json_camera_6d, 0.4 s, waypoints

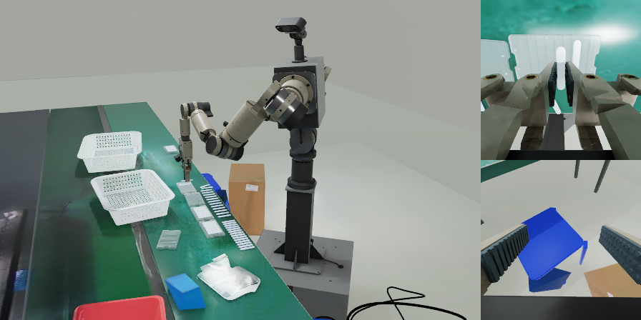R -134 -129 2737, -72 54 43, 30 -31 90, 76. L -240 80 2063, -1 94 35, -35 -33 88, 9. Base. Head 50 48. Camera 832, 0 -94 -34
{"right": {"position": [-0.134, -0.129, 2.737], "rotation": [-0.621, -0.781, -0.066, 0.299, -0.314, 0.901], "gripper": 0.076}, "left": {"position": [-0.240, 0.080, 2.063], "rotation": [-0.938, 0.113, -0.327, -0.346, -0.326, 0.880], "gripper": 0.009}, "base": [0.000, 0.000, 0.000], "head": [0.875, 0.839]}

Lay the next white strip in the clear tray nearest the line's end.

{"right": {"position": [-0.134, -0.129, 2.737], "rotation": [-0.621, -0.781, -0.066, 0.299, -0.314, 0.901], "gripper": 0.076}, "left": {"position": [-0.244, 0.096, 2.066], "rotation": [-0.941, 0.113, -0.319, -0.338, -0.319, 0.885], "gripper": 0.008}, "base": [0.000, 0.000, 0.000], "head": [0.873, 0.838]}
